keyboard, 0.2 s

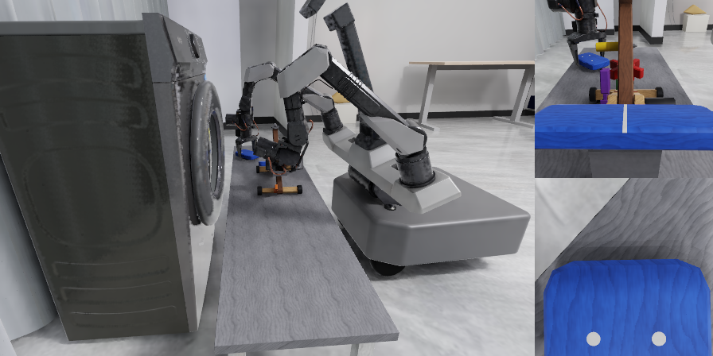R -105 445 1436, -1 100 0, 67 1 74, 87. L 47 347 946, -6 49 87, 100 1 7, 71. Camera 770, 0 37 93, 100 1 0

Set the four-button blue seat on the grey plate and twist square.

R> a1 r1 j1 x40
